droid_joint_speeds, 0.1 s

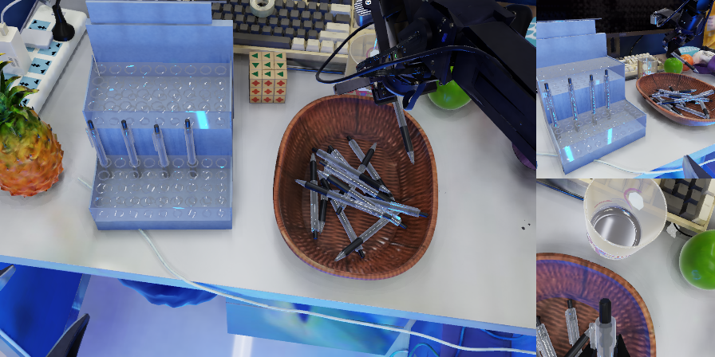R joints 14 120 108 -46 13 -2, 527 -211 142, 53 -9 -85, 15 -97 20, 9. L joints -19 3 1 2 15 2, 216 185 185, 83 -55 -2, -55 -83 -1, 88. Camera -3 -1 724, 55 -5 -83, -4 -100 4

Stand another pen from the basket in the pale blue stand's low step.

[0.00, 0.02, 0.04, -0.03, 0.03, 0.05, 1.00, 0.00, 0.00, 0.00, 0.00, 0.00, 0.00, 0.00]
